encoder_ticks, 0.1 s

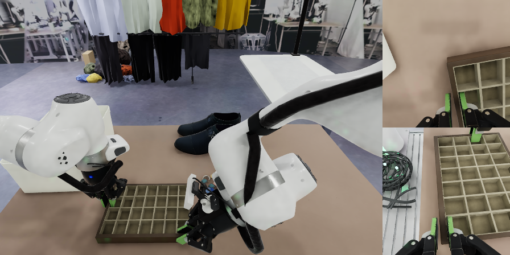R joints 42 -4 21 -152 120 159 -139, 206 27 31, 1 71 -71, 100 -1 0, 19. L joints -20 -24 -7 -164 -3 142 -21, 310 252 29, 0 0 -100, -2 -100 0, 18. Camera -95 4 577, 82 0 -57, 0 -100 0
2523,2000,2289,315,3416,3852,468,19,1823,1775,1965,187,2013,3663,1813,18

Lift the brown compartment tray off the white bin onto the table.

2524,1994,2290,315,3409,3852,476,22,1819,1769,1971,187,2007,3660,1819,22
